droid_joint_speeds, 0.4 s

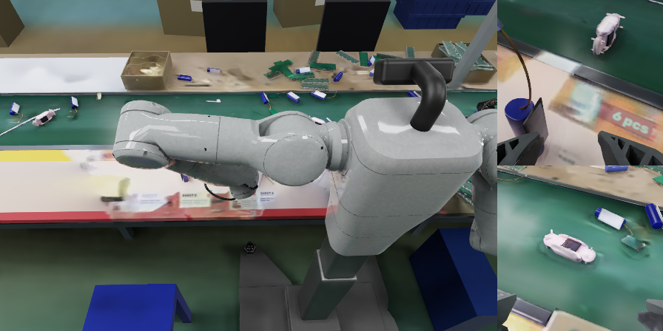R joints -110 -67 139 -113 -2 37 69, 365 -416 148, 77 28 -57, 36 -93 2, 79. L joints 106 8 -39 -133 -82 -44 62, 282 413 68, 73 41 -55, 50 -87 1, 34. Camera -407 294 886, 63 -1 -78, -1 -100 0

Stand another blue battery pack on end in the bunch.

[0.00, 0.00, 0.00, 0.00, 0.00, 0.00, 0.00, 0.00, -2.29, 0.03, 1.62, -0.19, -0.30, 1.42, -0.43, 0.56]
